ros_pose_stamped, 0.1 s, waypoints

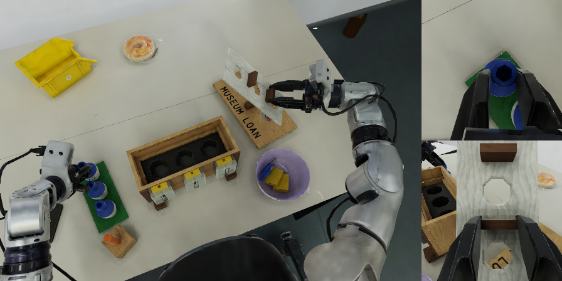R 360 -239 185, 49 85 -18, 87 -49 1, 32. L 385 221 69, 57 -31 -76, -48 -88 0, 21. Camera 82 8 688, 40 -14 -91, -34 -94 0
right_pose: {position: {x: 0.3602, y: -0.2392, z: 0.1847}, orientation: {x: -0.662, y: -0.389, z: -0.555, w: 0.319}}
right_gripper: {position: 0.0316}
left_pose: {position: {x: 0.3853, y: 0.2213, z: 0.0689}, orientation: {x: 0.909, y: -0.233, z: 0.334, w: 0.085}}
left_gripper: {position: 0.0206}

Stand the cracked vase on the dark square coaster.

right_pose: {position: {x: 0.3596, y: -0.2395, z: 0.1843}, orientation: {x: -0.662, y: -0.386, z: -0.558, w: 0.318}}
right_gripper: {position: 0.0010}
left_pose: {position: {x: 0.3844, y: 0.2214, z: 0.0823}, orientation: {x: 0.910, y: -0.232, z: 0.333, w: 0.087}}
left_gripper: {position: 0.0148}
